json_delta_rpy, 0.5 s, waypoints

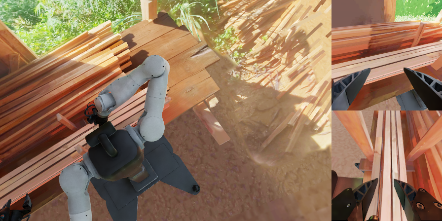R 237 23 225, -2 49 -87, 100 2 -1, 38. L 117 541 270, 78 -23 -58, -30 -95 -1, 80. Camera -281 -94 1563, 27 -18 -95, -57 -82 0

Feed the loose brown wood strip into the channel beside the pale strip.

{"right": {"position": {"x": 9.2, "y": -64.8, "z": 39.6}, "rotation": {"roll": 0.5, "pitch": -1.1, "yaw": -1.0}}, "left": {"position": {"x": 0.2, "y": 0.1, "z": 0.1}}}
